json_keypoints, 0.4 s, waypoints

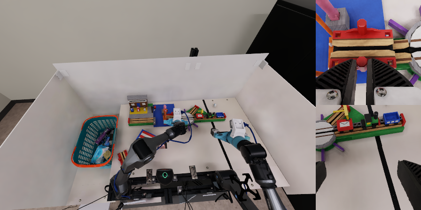R 215 -315 227, 70 -12 -70, -17 -99 0, 89. L 396 -61 84, 68 -1 -73, -9 -99 -8, 11. Camera -68 77 866, 62 -3 -79, -7 -100 -1
{"right": {"points": [130.5, -300.0, 311.1, 224.2, -260.8, 227.1, 205.6, -368.4, 227.0]}, "left": {"points": [314.4, -60.1, 171.4, 394.8, -76.5, 82.5, 397.7, -45.3, 84.9]}}

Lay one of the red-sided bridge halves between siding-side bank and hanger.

{"right": {"points": [130.4, -299.9, 311.0, 224.3, -260.5, 227.0, 205.4, -368.9, 227.1]}, "left": {"points": [311.8, -49.5, 163.3, 393.4, -60.9, 75.5, 395.4, -41.1, 77.1]}}
